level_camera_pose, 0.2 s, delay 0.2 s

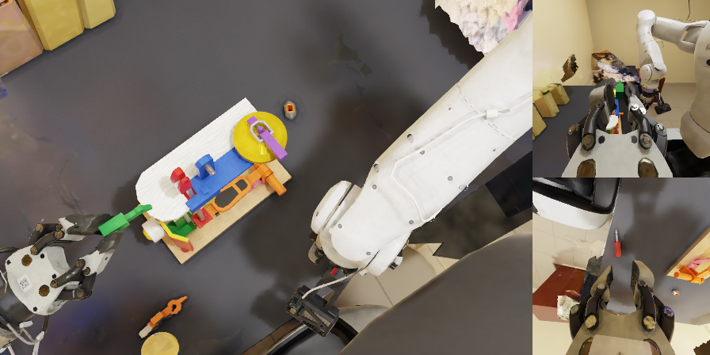R 108 918 123, -2 100 -2, -83 0 56, 32. L -173 625 113, 81 -22 55, 56 -1 -83, 13. Camera 1001, 0 96 27, 100 0 0
R527729281498600498417500556032 L457656278581478555556499417013

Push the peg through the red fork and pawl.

R528734280500600498417502555032 L457656278581478555556499417000
